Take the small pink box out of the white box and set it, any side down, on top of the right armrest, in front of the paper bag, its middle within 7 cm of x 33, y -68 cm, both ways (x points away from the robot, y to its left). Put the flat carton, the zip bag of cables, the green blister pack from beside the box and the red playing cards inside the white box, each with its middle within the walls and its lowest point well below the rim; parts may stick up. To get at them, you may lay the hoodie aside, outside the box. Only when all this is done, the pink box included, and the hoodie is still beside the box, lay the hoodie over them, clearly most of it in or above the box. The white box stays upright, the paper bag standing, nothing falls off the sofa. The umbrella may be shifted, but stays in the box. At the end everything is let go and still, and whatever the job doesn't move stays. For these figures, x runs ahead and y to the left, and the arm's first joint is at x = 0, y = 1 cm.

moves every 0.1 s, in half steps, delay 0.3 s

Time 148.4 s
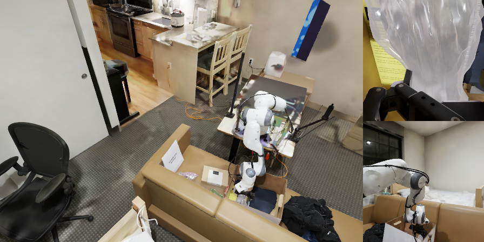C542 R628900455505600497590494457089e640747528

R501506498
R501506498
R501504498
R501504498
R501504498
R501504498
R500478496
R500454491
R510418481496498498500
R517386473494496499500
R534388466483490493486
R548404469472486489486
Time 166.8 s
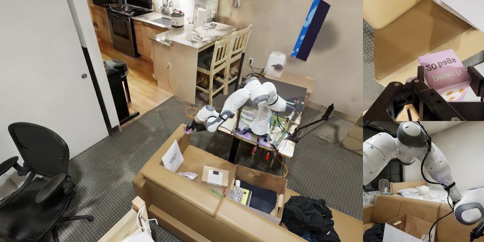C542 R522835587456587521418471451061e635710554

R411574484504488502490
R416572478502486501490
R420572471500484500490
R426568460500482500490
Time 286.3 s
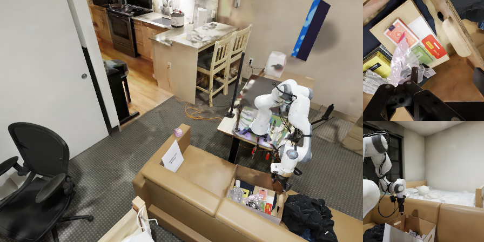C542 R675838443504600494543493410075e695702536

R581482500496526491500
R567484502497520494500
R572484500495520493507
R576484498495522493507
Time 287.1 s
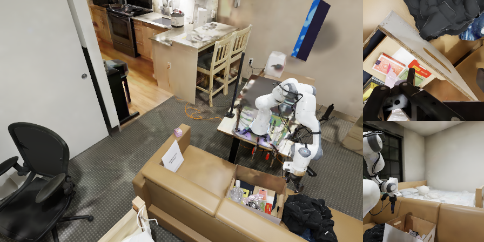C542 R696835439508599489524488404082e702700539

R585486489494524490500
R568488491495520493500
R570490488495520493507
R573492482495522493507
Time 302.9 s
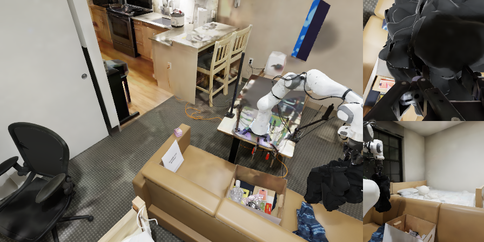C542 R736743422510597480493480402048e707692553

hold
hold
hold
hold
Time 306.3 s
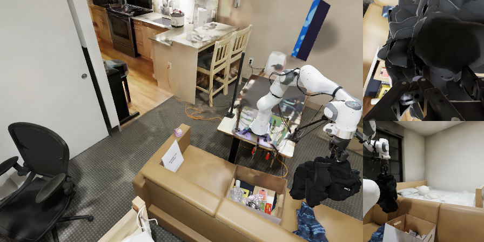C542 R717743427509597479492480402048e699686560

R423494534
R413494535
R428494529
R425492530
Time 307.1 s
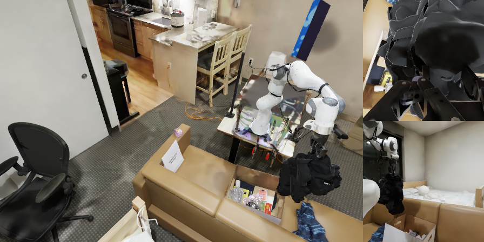C542 R694744435510597479492480402048e690682569

R423490529
R415492532
R428492525
R426490528
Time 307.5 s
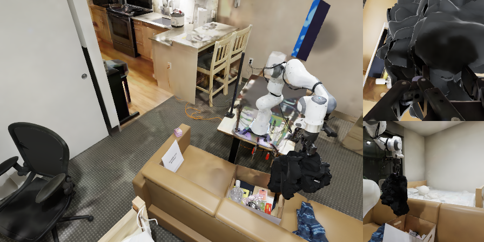C542 R683744440510597479492480402048e686680573

R421490528
R412490533
R427490527
R426492528
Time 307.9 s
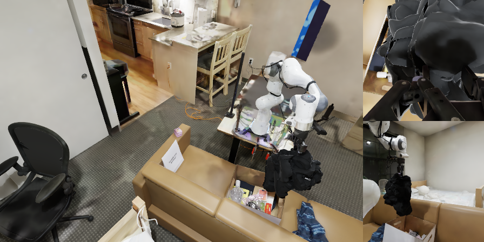C542 R671744443510597479492480402048e684680576

R425494530
R416496534
R432496530
R434510530
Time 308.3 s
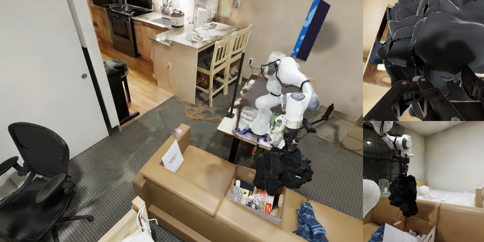C542 R660744447510597479492479402048e681679578

R437522530
R430536529
R444528520
R458542514
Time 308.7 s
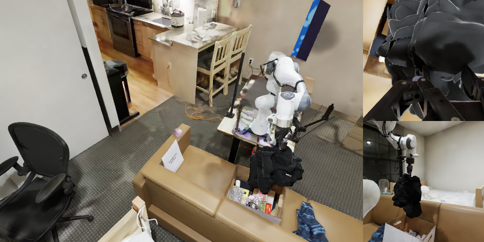C542 R649746451509597479492480402048e680679579

R471556507496498495490
R478572504496498495490
R483560502497498494490
R489564499497498494490
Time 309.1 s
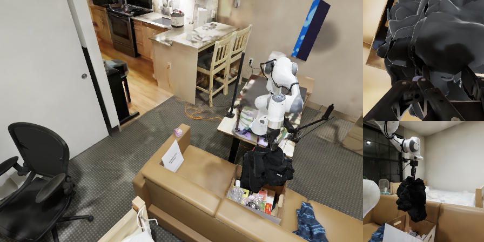C542 R640753455509598480493481402048e679679580

R495568493496498495490
R497578489
R496564491
R498568492
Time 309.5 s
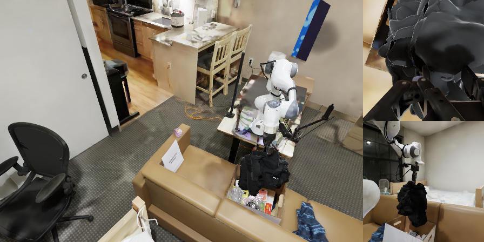C542 R638764457509598480493481402048e679679579

R498570490
R498580490
R497564489
R496568491
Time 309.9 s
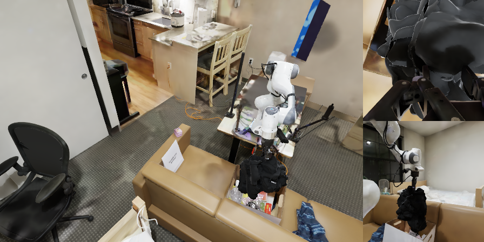C542 R639776457509598480494480402048e680680576

R495572488
R495580488
R494566490
R491570491
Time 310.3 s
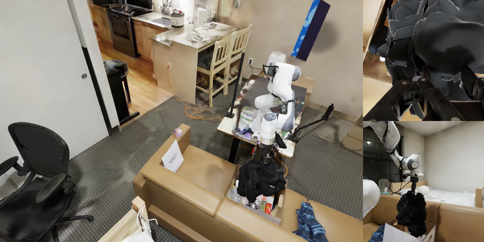C542 R640788457509598480494480402048e681681571

R492574489
R492582489
R491568491
R491572491
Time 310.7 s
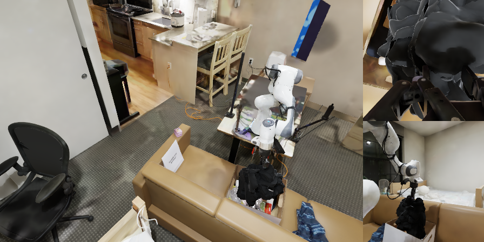C542 R641800458510597480494480402048e683683565

R492576489
R492584489
R490570490
R489576492
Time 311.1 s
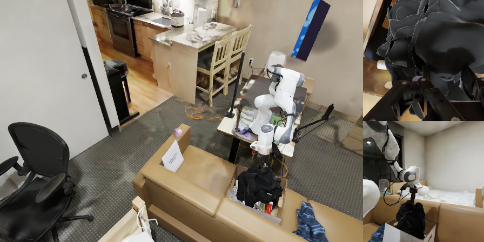C542 R642811458510597480494480402048e684686558

R489582492
R491592491
R489578492
R489586492
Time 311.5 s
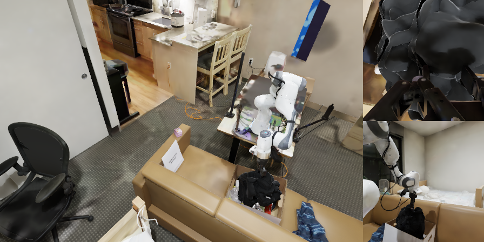C542 R643823457510597479494480402048e685690551

R490592490
R490600488
R490590490
R490586490
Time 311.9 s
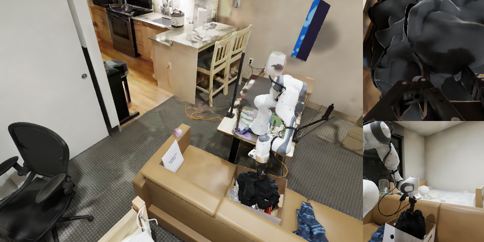C542 R644833458509597479494479402048e685694545

R491578491
R491572491
R490564493
R490558493
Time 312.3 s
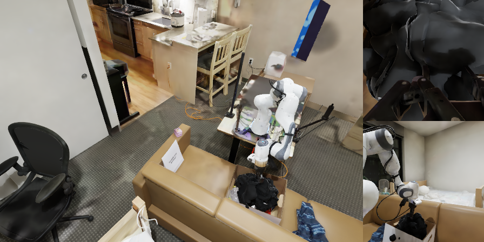C542 R644844458509597479494479402048e685699538

R491550495
R491546495
R493544496
R493544496
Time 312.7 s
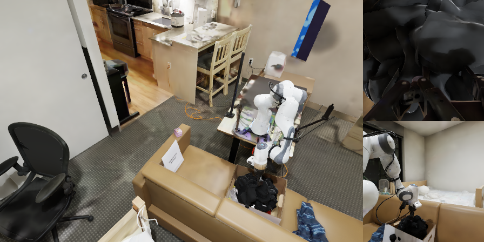C542 R645850457509597479495479402048e684703534

R492546498
R492542498
R492536498
R492532498
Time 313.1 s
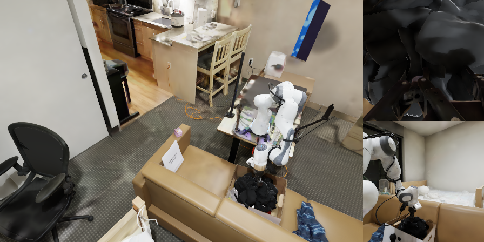C542 R645853457509597479495479402048e683705533

R494528499
R493526501
R493526501
R493524501
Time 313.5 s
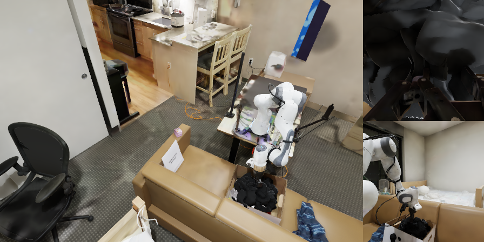C542 R645854457509597479495479402048e683706532

R496518500
R499512502
R504504502
R506500501
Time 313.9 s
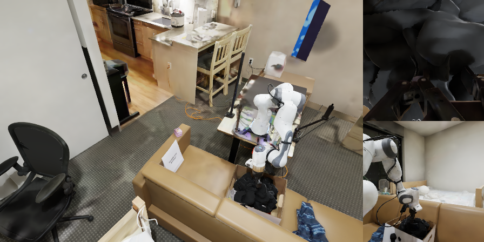C542 R643857456510597478494479403048e682708531

R506496501
R506496501
R505496503
R504496502
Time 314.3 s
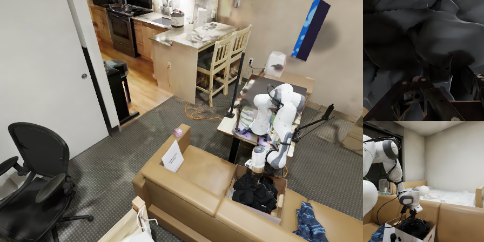C542 R643858456510597478494479402048e681709530

R504496502
R504496502
R502496501
R502496501
R502496501
R501496503
R501496503
R501496503
R501496503
R501496503
hold
R500498504
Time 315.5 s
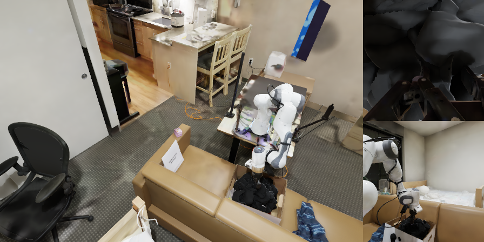C542 R644858456511597478494479402048e681709530

R500500504
R500500504
R500500504
R500500504
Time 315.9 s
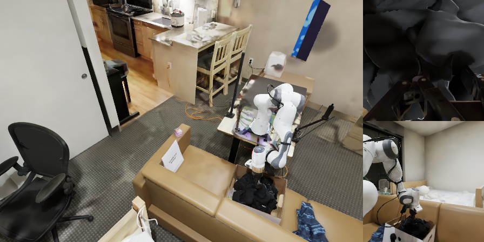C542 R644858456511597478494479402047e681709530

R500500504
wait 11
R498502499500500500482
R498502499500500500492
hold
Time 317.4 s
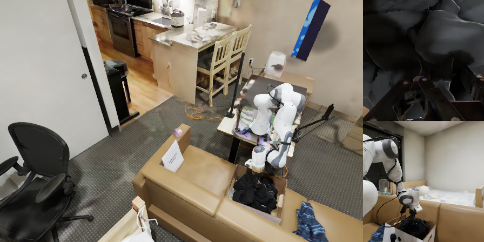C542 R644858457511597478494479402041e681708530

hold
hold
hold
hold
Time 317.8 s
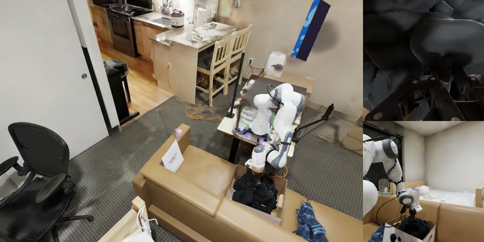C542 R644858457511597479494479402028e682708530

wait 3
R498500499500500500518
R498500499500500500518
R499500497500500500515
R499500497500500500505
hold
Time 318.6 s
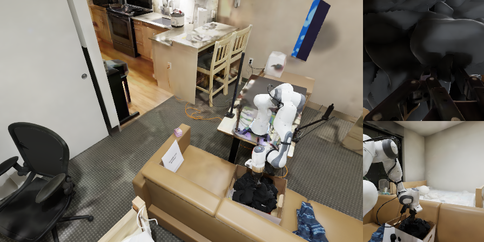C542 R644858457511597479494479402036e682708530

hold
hold
hold
hold
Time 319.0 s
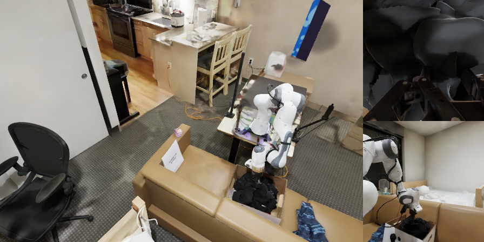C542 R644858457511597479494479402046e681708530

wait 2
R501502498500500500517
R500502500500502500517
R500502500500502500515
R500502500500502500505
hold
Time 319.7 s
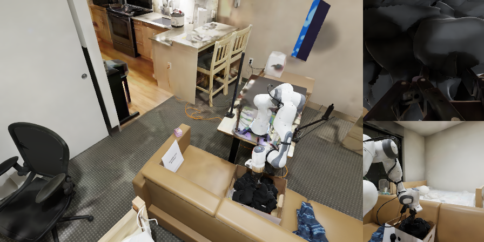C542 R644857457511597478494479402054e681708530

hold
hold
hold
hold
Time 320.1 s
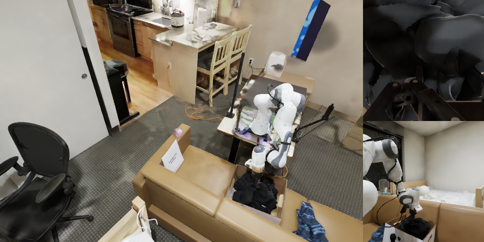C542 R644857457511597478494479402064e681708530

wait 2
R500502500500500500518
R500502500500500500518
R500502500500500500515
R501500498500500500505
hold
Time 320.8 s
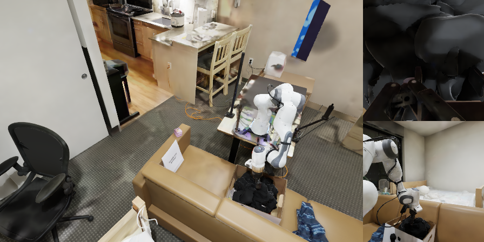C542 R644858457511597479493479402071e681708530

hold
hold
hold
hold
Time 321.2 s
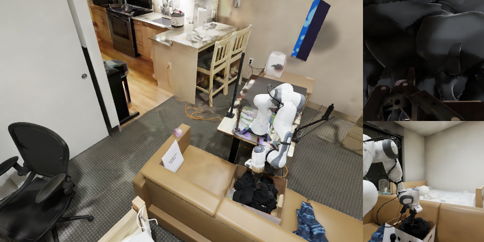C542 R644858457511597479493479402082e681708530

hold
hold
R501470503500500500507
R503440504500500500507
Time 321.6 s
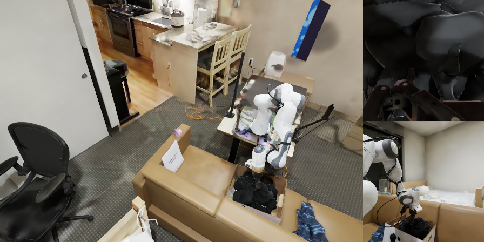C542 R644858457511597479493479402082e681708530

R504396509500500500505
R509356516
R516330529
R523320537
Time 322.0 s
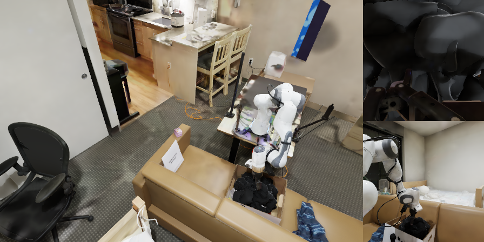C542 R643855455510597478493479402089e682707532

R523366542
R523372546
R520372547
R519404542
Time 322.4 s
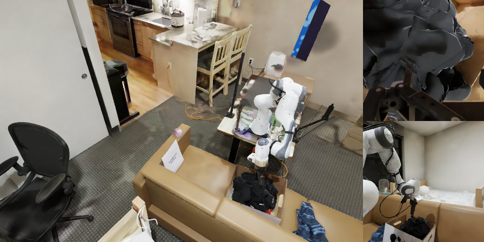C542 R642834454509597478494478403088e684697542

R520436535
R517470532
R514492530
R509500525
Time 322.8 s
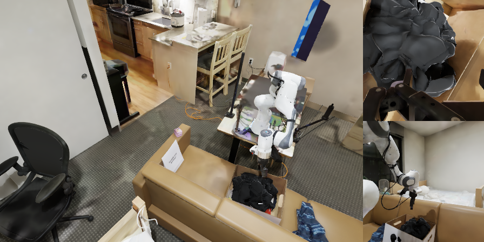C542 R643817456509597478493478403088e684688554

R509498521
R508494515
R506490510
R503490506
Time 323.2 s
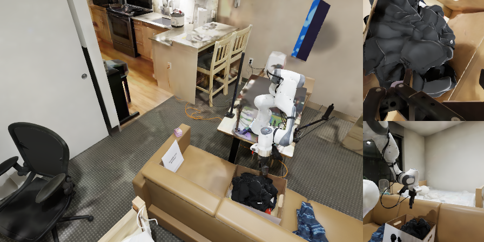C542 R644816458510597478493479403088e684687557

R501494503
hold
hold
hold
